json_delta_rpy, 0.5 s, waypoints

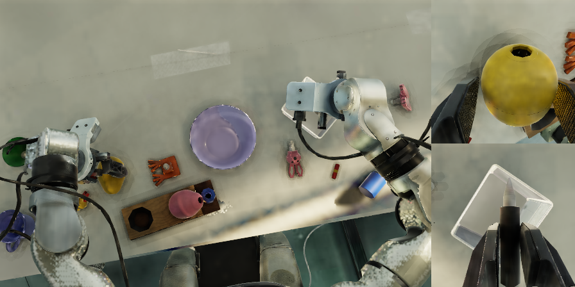R 356 -215 82, 30 12 -95, 94 -21 27, 17. L 292 202 27, -14 -35 -93, -13 -92 37, 57. Camera 146 16 822, 21 -3 -98, -16 -99 0

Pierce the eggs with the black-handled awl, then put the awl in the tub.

{"right": {"position": {"x": -0.3, "y": -2.0, "z": -38.0}, "rotation": {"roll": 0.5, "pitch": -0.1, "yaw": 1.8}, "grip": 0.00}, "left": {"position": {"x": 6.5, "y": 9.1, "z": 20.0}, "rotation": {"roll": 0.9, "pitch": -0.2, "yaw": -0.4}, "grip": 0.96}}
